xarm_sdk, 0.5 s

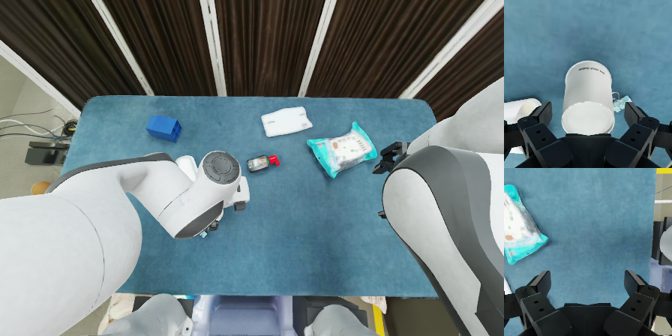R 327 -261 310, -1 0 -100, -100 1 1, 85. L 318 142 71, -5 24 -97, -97 -23 -1, 85. Camera 187 1 775, 36 2 -93, 6 -100 0
right.set_servo_cartesian([327.1, -261.0, 310.1, 179.4, -0.1, -90.6])
right.set_gripper_position(849)
left.set_servo_cartesian([318.3, 141.7, 70.6, -179.7, 14.2, -76.5])
left.set_gripper_position(849)

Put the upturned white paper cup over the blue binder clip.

left.set_servo_cartesian([318.7, 140.7, 68.8, -180.0, 14.1, -76.5])
